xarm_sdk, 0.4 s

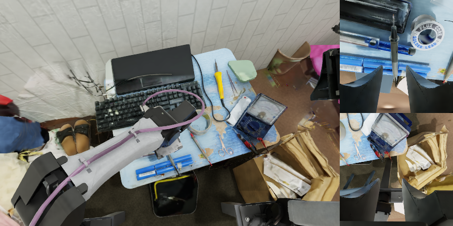R 281 -366 309, 39 0 -92, 0 -100 0, 35. L 230 12 51, 13 4 -99, 35 -94 1, 38. Camera 94 15 697, 40 -3 -92, -8 -100 0
right.set_servo_cartesian([281.2, -365.9, 309.1, 179.8, -23.2, 0.1])
right.set_gripper_position(345)
left.set_servo_cartesian([230.0, 11.9, 51.4, 179.6, -8.1, 20.5])
left.set_gripper_position(366)

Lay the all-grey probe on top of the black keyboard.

right.set_servo_cartesian([281.1, -365.9, 309.1, 179.8, -23.1, 0.1])
right.set_gripper_position(353)
left.set_servo_cartesian([227.9, 11.2, 31.6, 180.9, -6.9, 20.4])
left.set_gripper_position(356)
